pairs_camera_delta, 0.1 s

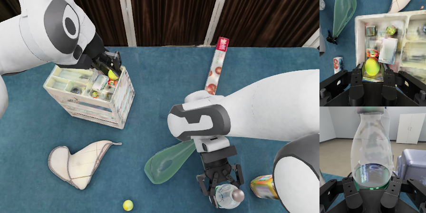R 200 278 702, 27 96 -11, -96 26 -10, 59. L -146 -106 705, 31 42 85, -92 -10 39, 35. Camera 860, 0 -37 -93

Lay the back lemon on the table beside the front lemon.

R: position x=+2 y=+0 z=+0 rotation rx=+0.4 ry=-0.2 rz=-0.2 grip=-34 | L: grip=-3
